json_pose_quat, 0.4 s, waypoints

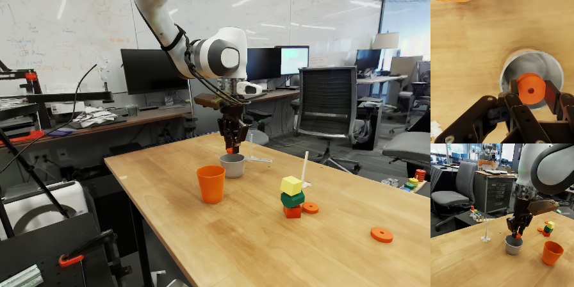R 615 235 95, -3 1 -100, 4 100 1, 36. Camera 198 -342 337, 50 81 -30, 84 -54 -5
{"arm": {"position": [0.615, 0.235, 0.095], "rotation": [0.013, -0.018, -1.000, -0.006], "gripper": 0.036}}

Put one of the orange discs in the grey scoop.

{"arm": {"position": [0.621, 0.245, 0.084], "rotation": [0.003, -0.030, -1.000, 0.001], "gripper": 0.000}}
